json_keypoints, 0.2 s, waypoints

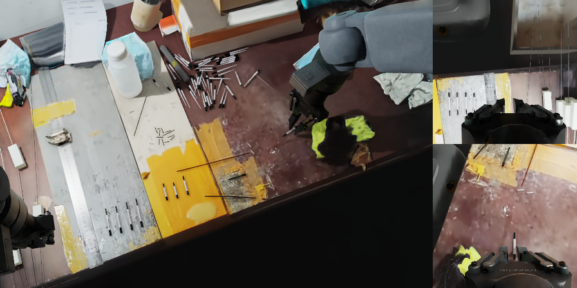R 513 -207 9, -6 20 -98, 96 27 0, 16. L 423 350 137, 0 0 -100, 9 100 0, 15. Camera 162 125 944, 38 -15 -92, -36 -93 0
{"right": {"points": [520.7, -230.8, 125.9, 496.4, -211.3, 8.7, 530.6, -201.8, 8.6]}, "left": {"points": [422.4, 350.1, 256.7, 424.4, 367.1, 136.7, 421.2, 332.5, 136.8]}}

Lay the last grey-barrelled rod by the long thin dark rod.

{"right": {"points": [522.5, -228.9, 121.8, 498.7, -209.2, 4.5, 533.2, -199.6, 4.5]}, "left": {"points": [422.2, 349.9, 256.6, 424.3, 367.7, 136.6, 420.9, 331.6, 136.6]}}
